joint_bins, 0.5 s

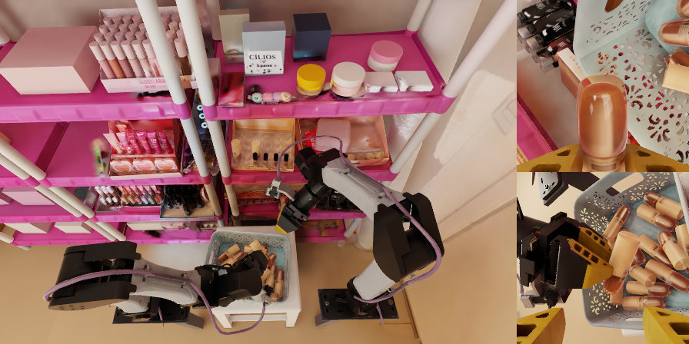R joints 23 94 67 -71 -47 -45, 188 -77 31, -37 64 -67, 76 -20 -61, 45. L joints -85 88 25 16 -37 81, 124 -15 -70, 64 -50 -59, -18 64 -74, 23. Camera -101 -27 742, 55 1 -84, -1 -100 -2

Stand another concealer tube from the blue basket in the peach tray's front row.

129 127 128 128 129 130 124 114 125 118 153 106 187 33
